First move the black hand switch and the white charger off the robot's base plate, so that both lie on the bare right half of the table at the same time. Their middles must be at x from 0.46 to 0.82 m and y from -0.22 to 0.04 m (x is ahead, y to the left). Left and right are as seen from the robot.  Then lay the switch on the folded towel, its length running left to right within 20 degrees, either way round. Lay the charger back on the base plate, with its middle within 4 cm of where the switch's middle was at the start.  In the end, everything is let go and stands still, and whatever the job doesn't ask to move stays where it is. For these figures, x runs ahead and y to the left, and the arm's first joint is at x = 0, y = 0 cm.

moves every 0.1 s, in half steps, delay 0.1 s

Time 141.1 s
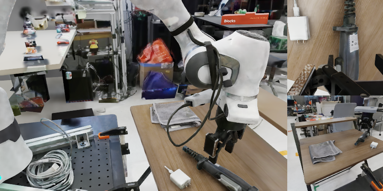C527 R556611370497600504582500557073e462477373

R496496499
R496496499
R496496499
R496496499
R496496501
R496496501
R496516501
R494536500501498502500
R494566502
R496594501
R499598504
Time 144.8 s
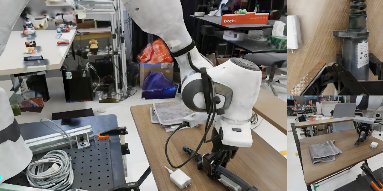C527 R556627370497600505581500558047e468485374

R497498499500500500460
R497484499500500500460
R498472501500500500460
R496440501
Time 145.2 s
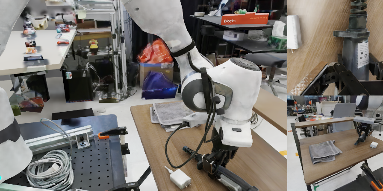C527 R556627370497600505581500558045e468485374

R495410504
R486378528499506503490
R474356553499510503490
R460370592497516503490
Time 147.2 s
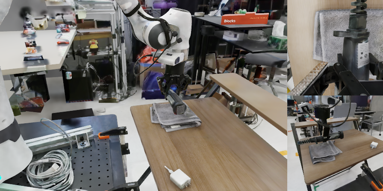C527 R531609457498600506599501516045e449475404

R522578522497508497490
R525552510499506496490
R522532509
R518514510
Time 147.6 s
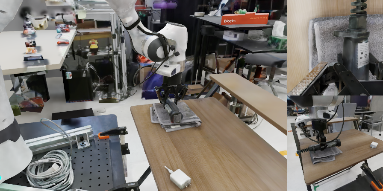C527 R531619458498600505599501515045e452481409

R517506511
R517500511
R516498509
R514498510
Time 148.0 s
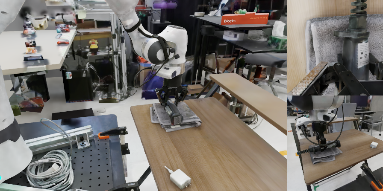C527 R532621459499600505599500515045e453483410

R513498508
R513500508
R511500507
R508500506
R503502503
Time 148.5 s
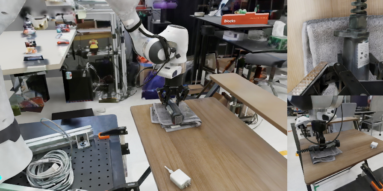C527 R533621459500600505599500513045e453483410

hold
hold
R496498499
R497498499
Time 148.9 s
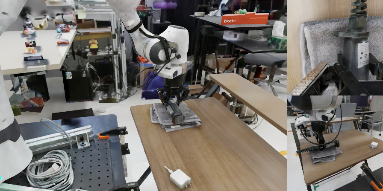C527 R534621460500600505599499513045e453484410

R497498499
R497498499
R497498499
R497498499
R497498499
R497496497499500503524
R497496497499500503524
R499496498499500503524
R497498497500500500516
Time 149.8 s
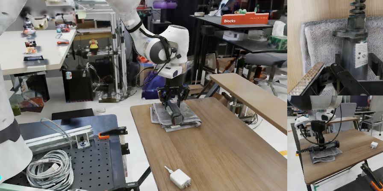C527 R534621460499600505599500513057e454484410

R496480495500500500507
R494462494
R493422481
R492390465500498500500
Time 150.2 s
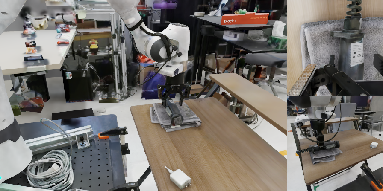C527 R535617461499600506599500513069e452481408

R490386423503492501500
R487394384503488503500
R481428348506480504500
R479458330508476506500
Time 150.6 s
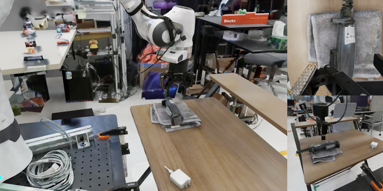C527 R536602453498600508599500515069e449473402

R474482327512474504500
R472496334515474505500
R471502343515474505500
R473502350516474503500
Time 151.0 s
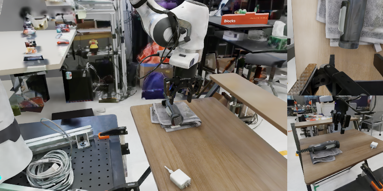C527 R536598426494599511596503526069e446466389

R475500354516474503500
R477498355517474505500
R479498355517474505500
R483498353516474503500
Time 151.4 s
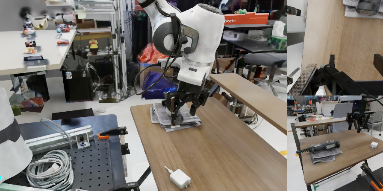C527 R534599402490598517592503538069e446464380

R484500351516476503500
R486502350516476503500
R487516352516476503500
R490528357516476503500
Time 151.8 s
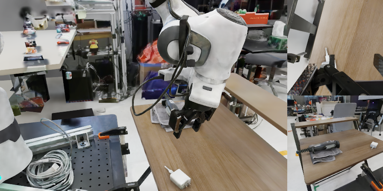C527 R531598379485596522587503549069e446463372

R494558392513480502500
R498588422509484501500
R503596465506488500500
R506592492502492499500
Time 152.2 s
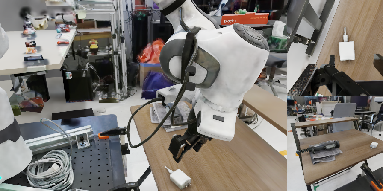C527 R528603362481595526583501556069e449466366

R516566503
R518542504
R522522501
R520514497500500494500
